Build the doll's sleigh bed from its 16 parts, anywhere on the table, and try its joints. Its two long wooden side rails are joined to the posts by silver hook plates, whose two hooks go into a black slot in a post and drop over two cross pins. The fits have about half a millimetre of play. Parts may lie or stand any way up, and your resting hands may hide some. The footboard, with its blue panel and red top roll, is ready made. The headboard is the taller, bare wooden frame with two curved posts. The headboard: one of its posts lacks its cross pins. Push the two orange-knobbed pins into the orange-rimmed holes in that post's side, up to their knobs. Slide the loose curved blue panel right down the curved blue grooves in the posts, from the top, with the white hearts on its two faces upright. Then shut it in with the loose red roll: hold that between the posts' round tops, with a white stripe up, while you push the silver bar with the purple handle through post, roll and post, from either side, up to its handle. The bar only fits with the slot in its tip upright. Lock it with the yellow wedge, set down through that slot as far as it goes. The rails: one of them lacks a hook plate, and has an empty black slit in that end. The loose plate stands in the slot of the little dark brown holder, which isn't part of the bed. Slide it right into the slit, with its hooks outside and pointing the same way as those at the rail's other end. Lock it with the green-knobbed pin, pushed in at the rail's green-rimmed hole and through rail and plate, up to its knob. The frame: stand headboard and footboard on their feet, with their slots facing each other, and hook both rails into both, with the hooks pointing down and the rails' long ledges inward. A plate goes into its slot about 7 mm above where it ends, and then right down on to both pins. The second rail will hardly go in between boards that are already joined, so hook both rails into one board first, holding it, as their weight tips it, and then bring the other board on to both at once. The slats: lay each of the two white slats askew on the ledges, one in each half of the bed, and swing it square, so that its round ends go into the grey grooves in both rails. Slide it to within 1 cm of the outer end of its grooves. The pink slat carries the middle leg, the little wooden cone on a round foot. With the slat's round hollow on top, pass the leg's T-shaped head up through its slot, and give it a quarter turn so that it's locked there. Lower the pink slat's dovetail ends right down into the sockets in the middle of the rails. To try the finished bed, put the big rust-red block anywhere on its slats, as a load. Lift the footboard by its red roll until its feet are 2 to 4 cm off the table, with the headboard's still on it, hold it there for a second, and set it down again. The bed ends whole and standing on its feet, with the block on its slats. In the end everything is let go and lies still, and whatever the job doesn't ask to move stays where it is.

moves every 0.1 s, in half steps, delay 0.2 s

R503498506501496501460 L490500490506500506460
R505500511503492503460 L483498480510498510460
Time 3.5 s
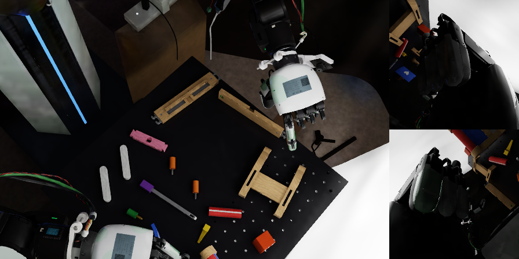C566 R477692267543584532410537523095 L544699339479594472530479407095

R508500514504488507460 L487484463514488512460
R507502516505486511460 L491470453512482513460
R507504510504488513468 L505448448507472510472
R504506504504492513482 L520436448501466504484
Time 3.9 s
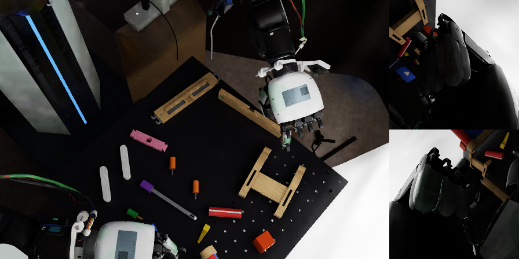C566 R477692270537584538407533518052 L541699336473594479536490407050

R504504499503496509493 L522450465500476497495
R503508494501498510500 L523456467497476500500
R500516494502496517500 L531458465496468501500
R503534500502490520500 L535496461501464501500
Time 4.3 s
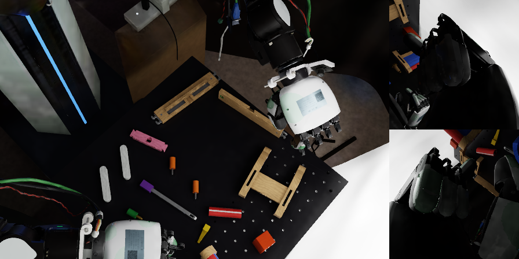C566 R477693272528586543404525514028 L543690329474593476552493415028

R510546504502486520500 L529530455503468506500
R510544510504488516500 L515544464506480506500
R510544516504490516500 L509556466507482504500
R505548517505490514500 L511562465506480503500
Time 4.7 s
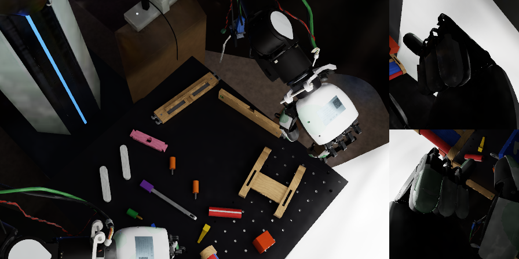C566 R477699271515587546401512509028 L550690323477592470570494429028

R504550516504490516500 L509570466507478504500
R502544514503492511500 L504568469506482503500
R504534513501496504500 L498558472504486502500
R501526513 L496548479503488500500
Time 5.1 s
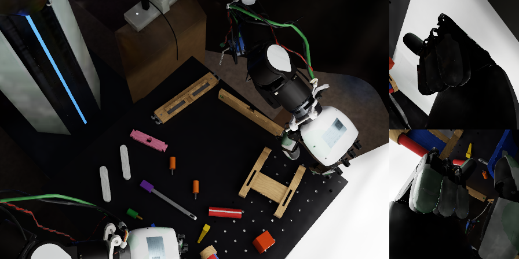C566 R477707273504587549400503504028 L553701317478592469580499440028

R498524510 L498540483503490500500
R498518507 L497530489503494500500
R498512504 L497524491
R498508504 L500518494
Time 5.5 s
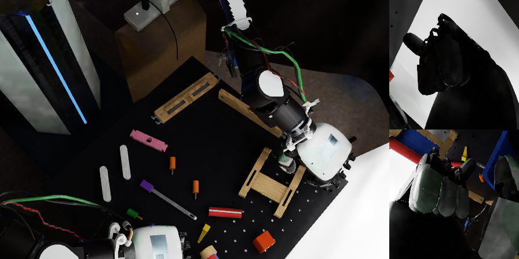C566 R478710274503587550400502503028 L553710314480593468585500447028

R500506503 L500516497
R499504501 L500516497
R499504501 L500516497500498500500
L500516497
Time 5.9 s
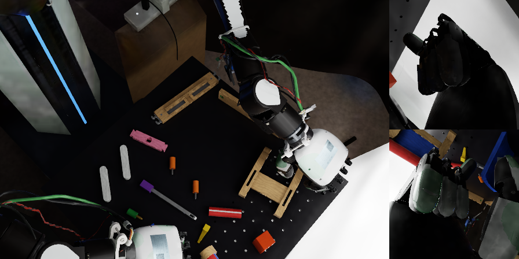C566 R478711275503587550400502503028 L552713313480593469585500448028

L500510497
L501504499
hold
L504500502
